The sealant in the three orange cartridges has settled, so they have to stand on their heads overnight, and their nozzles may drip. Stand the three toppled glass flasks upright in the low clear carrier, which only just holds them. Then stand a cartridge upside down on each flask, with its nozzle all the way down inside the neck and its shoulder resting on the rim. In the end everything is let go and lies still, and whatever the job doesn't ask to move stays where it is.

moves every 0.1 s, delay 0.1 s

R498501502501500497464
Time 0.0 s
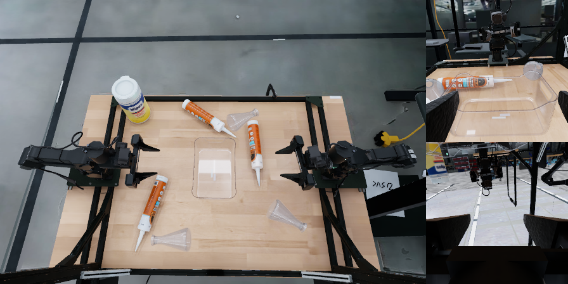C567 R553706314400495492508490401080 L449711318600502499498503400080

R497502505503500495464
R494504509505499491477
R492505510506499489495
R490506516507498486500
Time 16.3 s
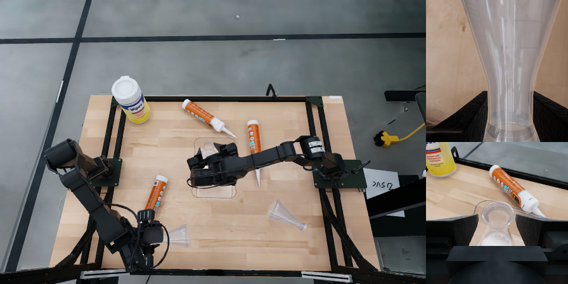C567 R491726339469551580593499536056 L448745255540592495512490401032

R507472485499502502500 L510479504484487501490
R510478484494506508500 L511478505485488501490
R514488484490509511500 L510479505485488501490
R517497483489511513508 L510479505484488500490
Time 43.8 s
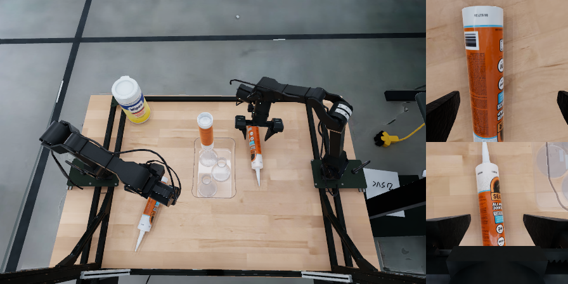C567 R540738351494590456400496506079 L445735294502600504596499472079

R501503508501498499500 L492506493495500502500
R501503508501497499500 L492506493494500502500
R501504509501497498500 L491507493494500502500
R501503507501497498500 L493505494495500502500
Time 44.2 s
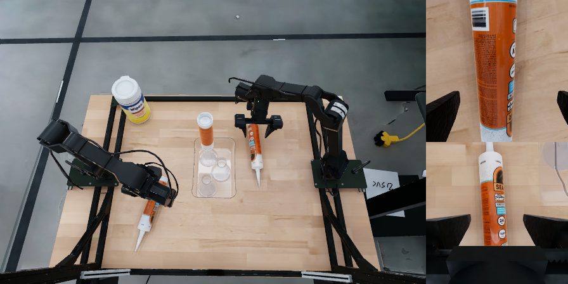C567 R541740354497591458400498502079 L441738291499600496596500473079

R501502505 L494505495496500502500
R501502505501498500500 L496503496497500501500
R501502505 L497503496497500500500
R501502505501499499500 L496503497498500501500
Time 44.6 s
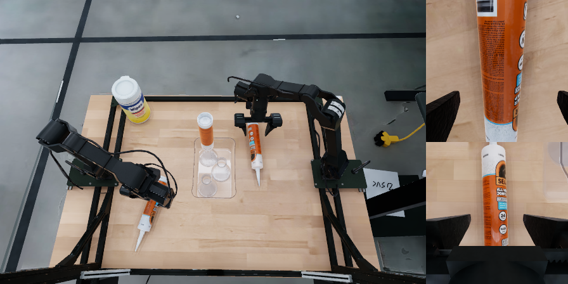C567 R541741356500591458400499499079 L439740290497600491596500473079

R501502505501499499500 L496503497498499501500
R501502504501498499500 L496502497498500501500
R500501503 L497502498498500501500
R500500502 L499501499
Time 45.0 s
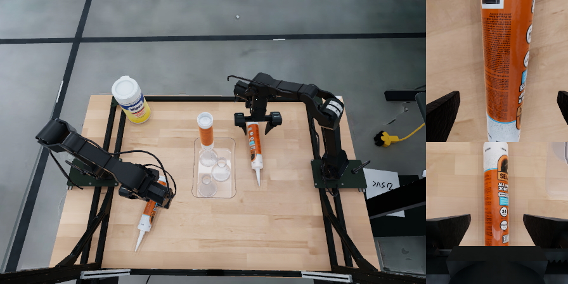C567 R542741358501591460400500497079 L438741289496599488596501474079

hold
hold
hold
R500507499
R500515497
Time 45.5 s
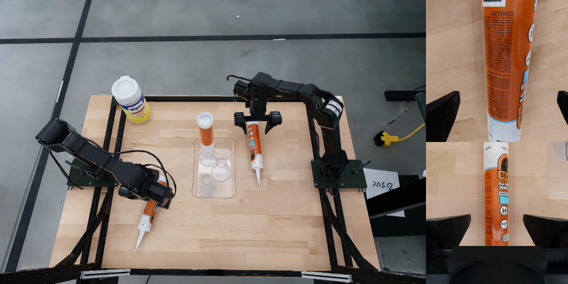C567 R542742358502591459400501497079 L438741288496599488597501474079

R501525493
R500530492
R500525492
R500518495
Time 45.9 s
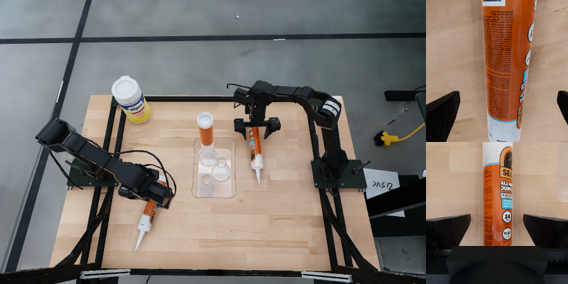C567 R542751356502592460400501497079 L438741288496599487597501474079

R500511497
R500508498
R500504498500500500460
R501502499499500499460
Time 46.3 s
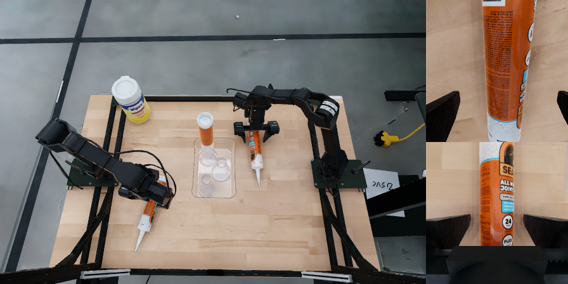C567 R542755355502592460400500497073 L438741288496599487597501474079

R500500500499500500460
R500500500500500500460
R500500500500500500460
R500500500500500500460
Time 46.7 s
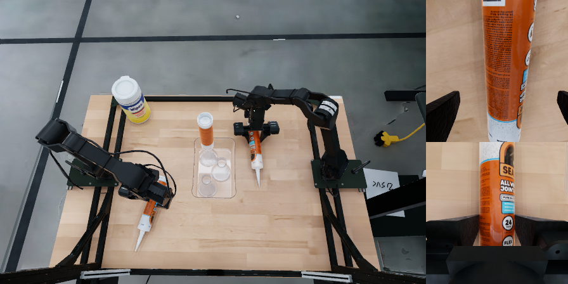C567 R542756355502591459400501497047 L438741288496599487597501474079

R500500500500500500460
R500492500
R500483500
R499472499504498503490
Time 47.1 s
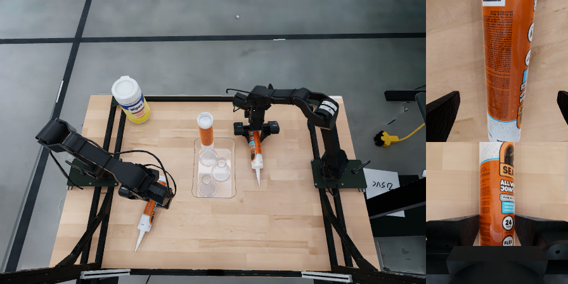C567 R542754355502591459400501497047 L438741288496599487597501474079

R498466498507496505490
R493463496510493508490
R489462494512491509490
R487462493513490510490
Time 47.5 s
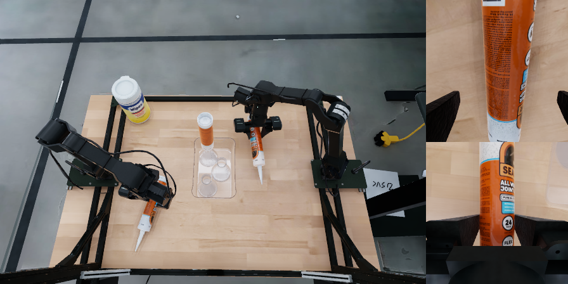C567 R540741354498595469401494490047 L438741288496599487597501474079

R486464492513490511490
R486466492513490511490
R487466491513490511490
R486466492514491511490
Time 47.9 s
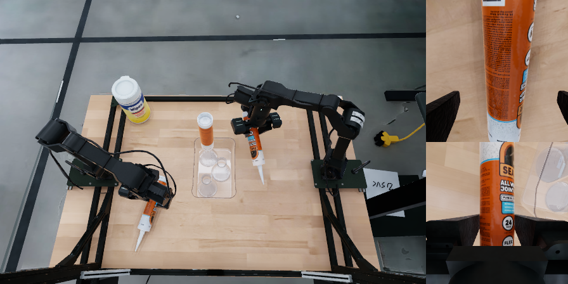C567 R535727351488598485405484474047 L438741288496599487597501474079

R486466491514491511490
R487466491513491511490
R487466490513490511490
R487466490513491511490
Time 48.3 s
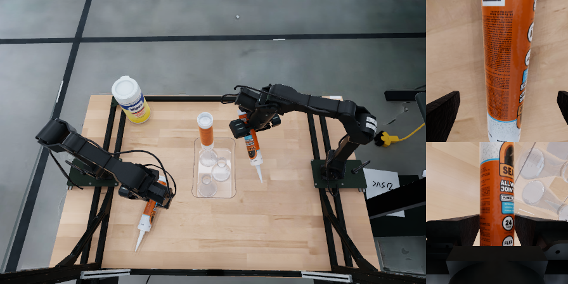C567 R529714347474597501412477458047 L438741288496599487597501474079

R487465490513491511490
R487465490513491511490
R488466490514491511490
R488465489514491512490
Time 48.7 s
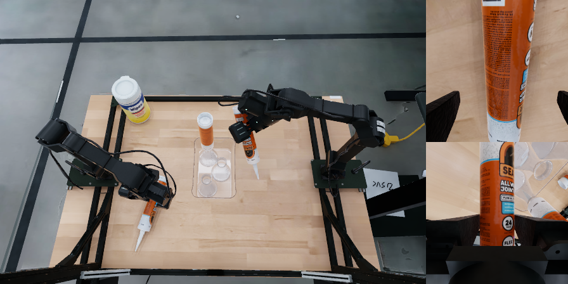C567 R523701343460591514422474442047 L438741288496599487597501474079

R488464489513491512490
R488464488513492512490
R488464488513492511490
R489464487514492511490
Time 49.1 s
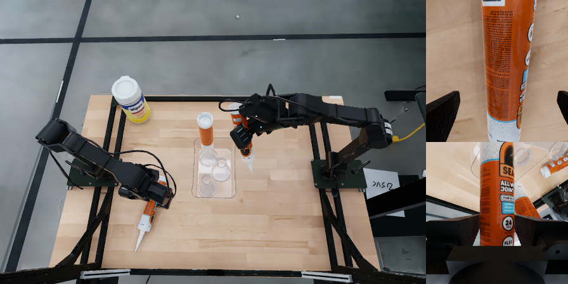C567 R518688338444580523435475429047 L438741288496599487597501474079

R488465486514491512490
R488466486514492512490
R487468485514492511490
R487472484514492511490
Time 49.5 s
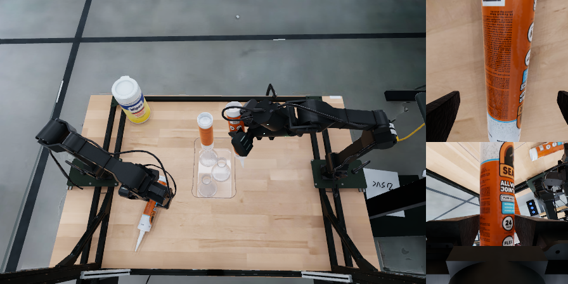C567 R513675333430565530448482417047 L438741288496599487597501474079

R485474483514492511490
R486483485512494508490
R488490489509496506490
R491496492507497504490
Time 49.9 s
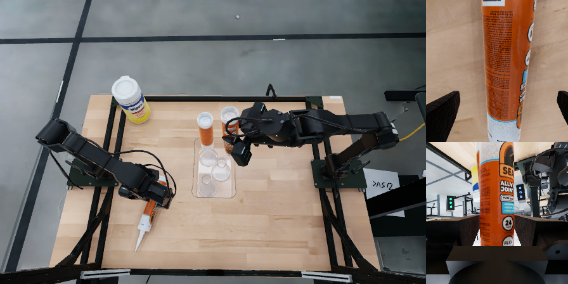C567 R507667326420550532459492409047 L438741288496599487597501474079

R493496493505498503490
R494498495504498502490
R495499497503499502490
R496500496502499502490
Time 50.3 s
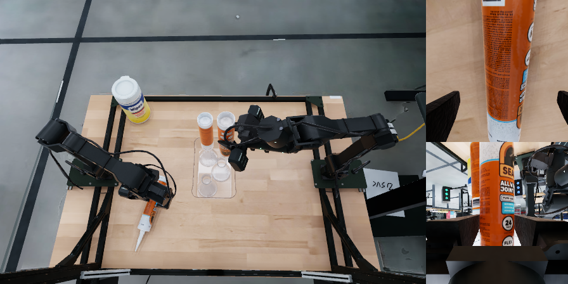C567 R504667324417546532462496408047 L438741288496599487597501474079

R497500497503499502490
R497499497503499502490
R497499497502499502490
R497498498
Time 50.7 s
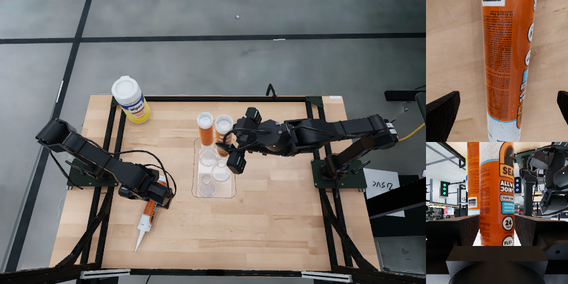C567 R502667322416543533463499407047 L438741288496599487597501474079

R498499499
hold
R500497500
hold
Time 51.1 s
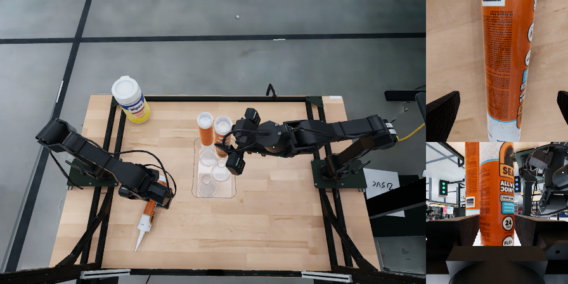C567 R501667322415542533464499407047 L438741288496599487597501474079

hold
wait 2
R501510500501500501490 L499508499
R501519500 L500515498
R500529500 L500524497
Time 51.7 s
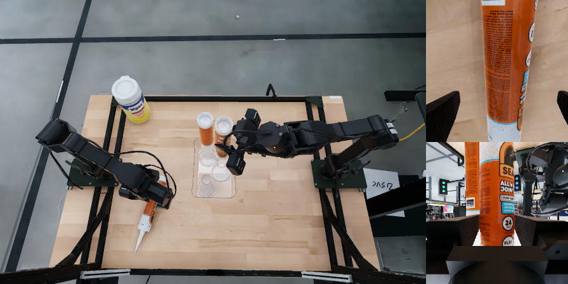C567 R502669322415541533464499407047 L438743288496599487596501474079

R499531500 L499527498
R499523500 L499520498
R500518500 L500513499
R500516500 L500510499
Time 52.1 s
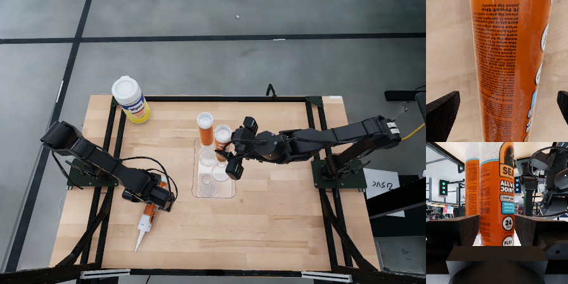C567 R502680322415541533464500407047 L438751287496599487596500473079

R499516500 L499509500
R500511500 L500506499
R500509501 L499504499
R500508500 L499503500
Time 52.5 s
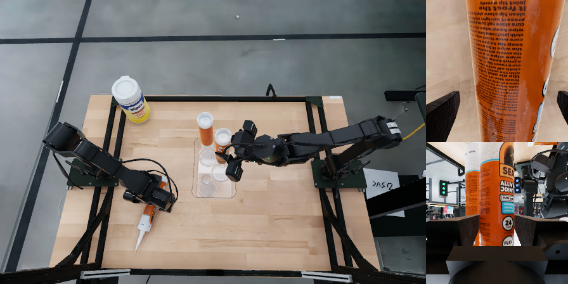C567 R502685322415541533464500407047 L438754287496599487596501473079

R500508500 L500503500
R500506500 L500503500
R500505500 L500502500
R500505500 L499501500500501500460
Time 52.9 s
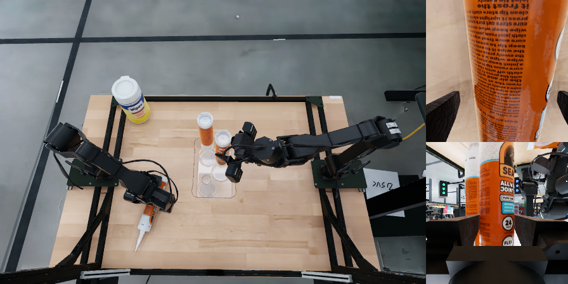C567 R502688322415541533464500407047 L438756287496599487596501473079

R500506500 L499501500500501500460
R500505500 L500500500500500500460
R500503500 L500500500500500500460
L499500500500500500460
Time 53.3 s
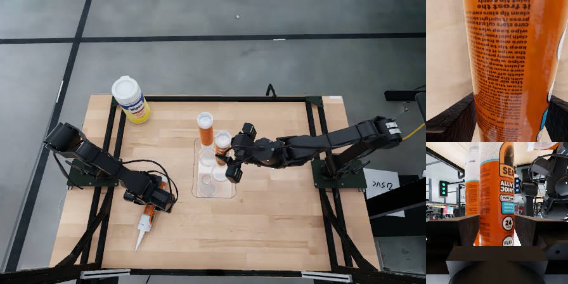C567 R502690322415541533464500407047 L438756287496599487596500473046

L500500499500500500460
L500500500500500500460
R500501500501500500522 L500492500
R500501500501500500522 L500483500
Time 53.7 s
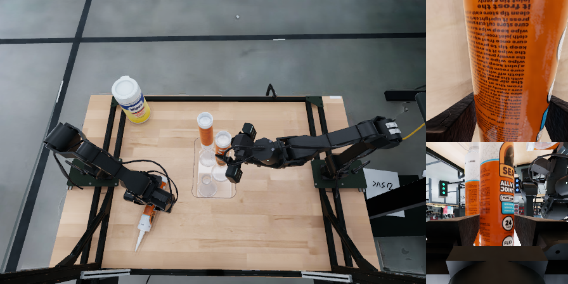C567 R502690322415540533464500407047 L438755287496599487596500473046

R500500501500500500520 L504475501502502496490
L507472503504505492490
R507496498 L514470507507508487490
R513492495 L519470510509510485490
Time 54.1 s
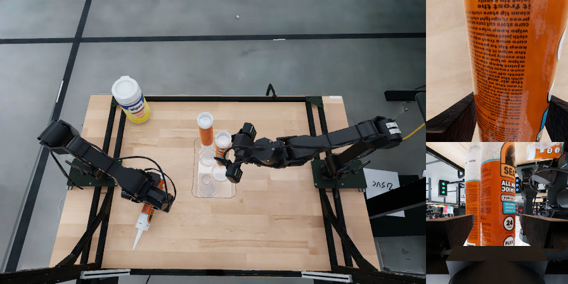C567 R502689322415540533464500407068 L439746288502600491595495468046

R510494496 L514482507506506491490
R510495496 L515482508506505491490
R515492495 L519477510507507488490
R511492496 L515482508506506490490
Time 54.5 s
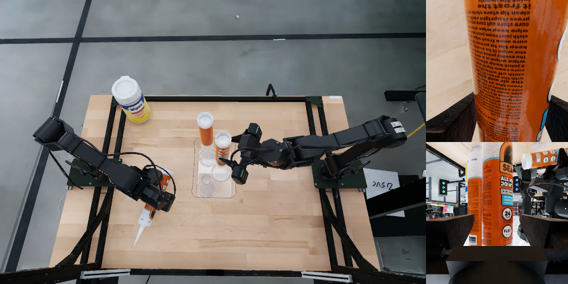C567 R507686320414540533464500407068 L446738291516599500590485458046

R510494497 L516481507506506490490
R512492496 L520476509508507488490
R510494497 L516480508506506490490
R508495497 L515480507506506491490
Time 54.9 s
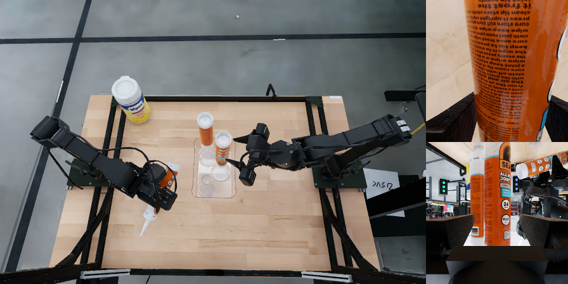C567 R511683318414540533464500407068 L453730295531595507582477447046

R509494497 L519475509508507488490
R508494498 L516479507507505490490
R507495498 L515479507507505490490
R508495497 L519474508508506488490
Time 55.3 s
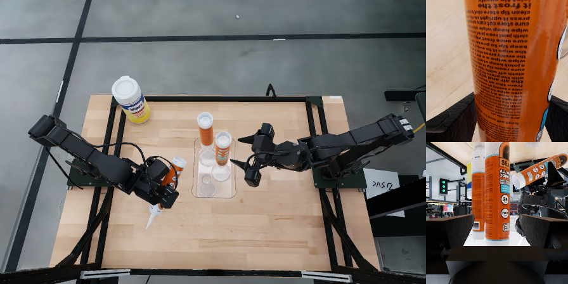C567 R514681317414540533464500407068 L459722297544589512574472439046

R506496497 L515478507507505491490
R506496498499500499500 L515477507507505491490
R507496498 L517472507509506489490
R505496499 L515476506507505490490
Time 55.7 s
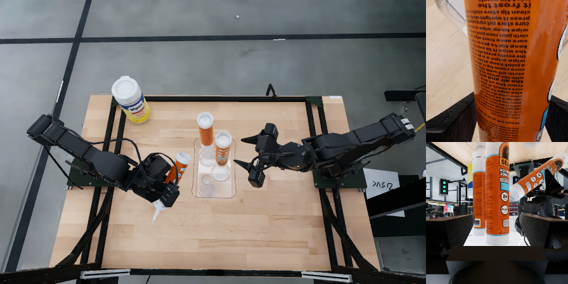C567 R517679316415540533464500407068 L465714300556581516564470430046

R504497498 L514476506507505490490
R505496498 L517470506509506489490
R505497498 L514474505508505491490
R504498499 L514474505508504490490
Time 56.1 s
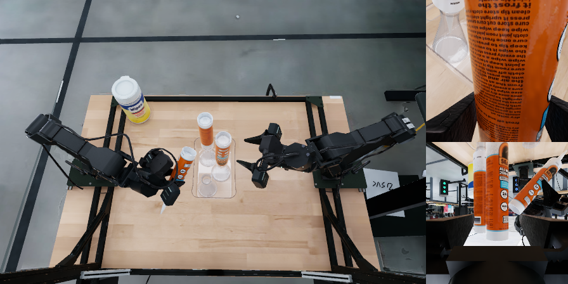C567 R519677315415541533464500407068 L472704302568570520554470421046

R504497499 L515470505509505489490
R504497499 L514472504508505490490
R503498499 L513471504508504490490
R503498499 L515469504509505489490
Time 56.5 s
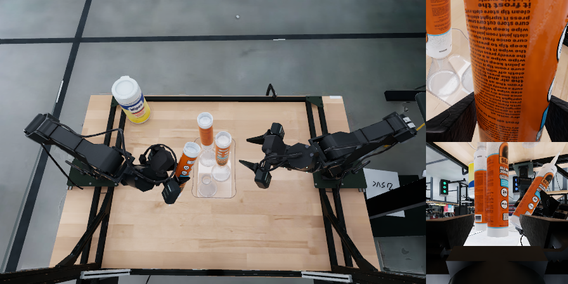C567 R520676315415540533464500407068 L477694303578559522544473414046

R503498499 L512472503508504490490
R501499499 L512472503509504490490
L515469503511505488490
L512474502509504491490
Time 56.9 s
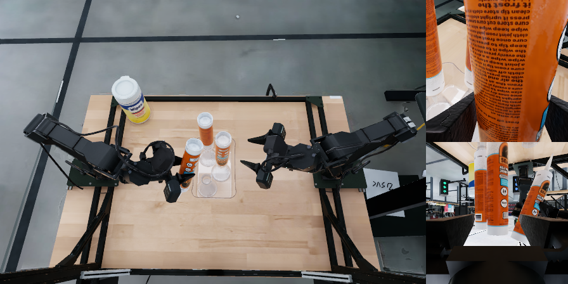C567 R521676315415540533464500407068 L483684304587545522535479409046

L511478502508503492490
L512479502508503491490
L513479502509503491490
L507488501505502495490
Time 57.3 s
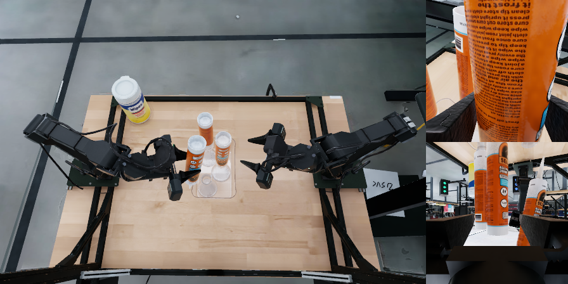C567 R521676314415540533464500407068 L488675305593531522527487405046

L507493501505502495490
L509493501506502494490
L510493501506502494490
L508494501504501496490
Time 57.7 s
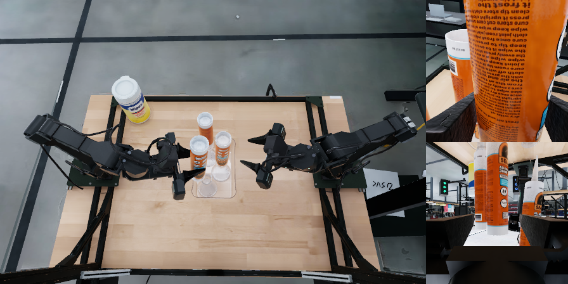C567 R521676314415540533464500407068 L492672305595522521523493403046

L504495500503501497490
L503497500503501497490
L504498500502501497490
L505499501502500498490
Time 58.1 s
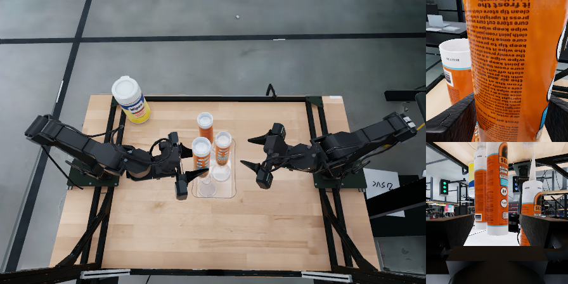C567 R521676314415540533464500407068 L494672305596518521522496402046

L505500501503500498490
L504499501503501497490
L503499501502501498490
L501498501
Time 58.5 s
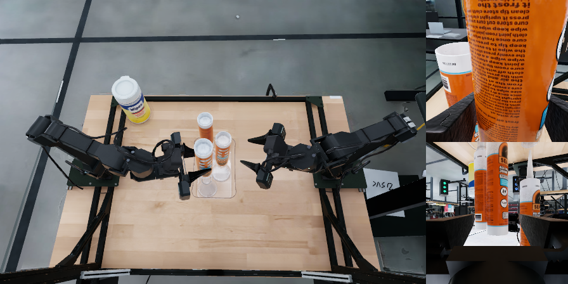C567 R521676314415540533464500407068 L496672305597515521521499402046

L500498500
L500497500
L500497500
L500497500
hold
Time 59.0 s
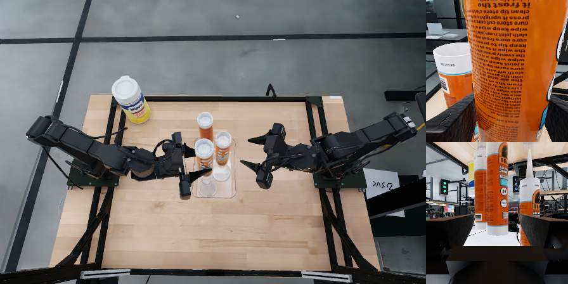C567 R521676314415540533464500407068 L496672305597515520520500402046

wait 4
L499509501
L499519500500500499490
L500531500
L501532500
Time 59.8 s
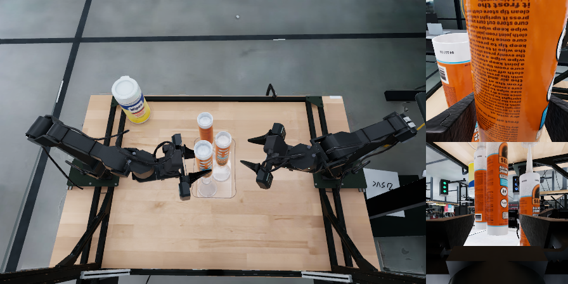C567 R521676314415540533464500407068 L496677305597513520520499402046

L501524500
L501519500
L500518500
L500518500
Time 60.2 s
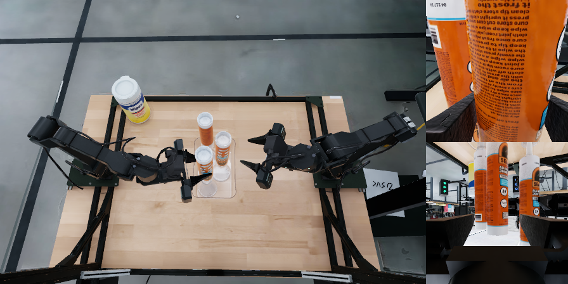C567 R521676314415540533464500407068 L496686305597513520521499402046

L500513499
L501509499
L501509500
L500510500
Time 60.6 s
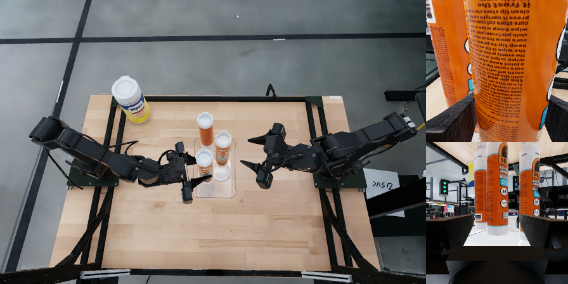C567 R521676314415540533464500407068 L496691305597513520520499402046

L500508501
L500506501
L500505500
L500506500
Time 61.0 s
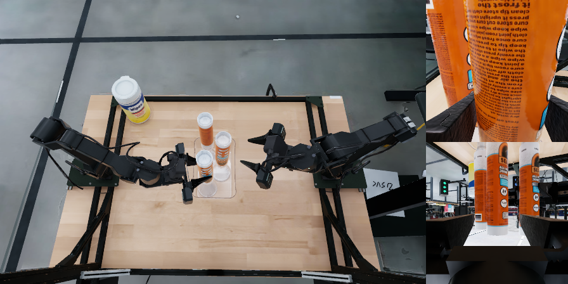C567 R521676314415540533464500407068 L496693306597513520521499402046

L500507499
L500504500
L500502500
hold
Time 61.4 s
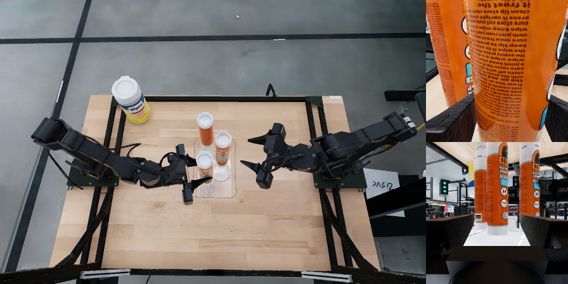C567 R521676314415540533464500407068 L496695305597513520520499402046

hold
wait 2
L501501500500500500522
L500500500500500500522
L500500500500500500520
